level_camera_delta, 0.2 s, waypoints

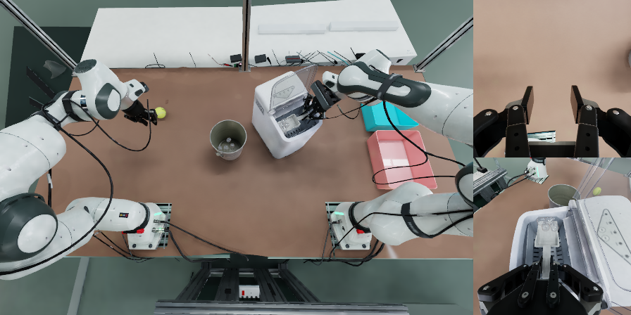R 307 803 476, -50 85 -15, -38 -6 92, 19. L -416 793 442, 12 99 0, 99 -12 0, 45. Camera 1066, -1 95 32, 100 1 0

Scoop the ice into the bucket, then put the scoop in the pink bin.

R524476512497500497482 L500500500500500500499
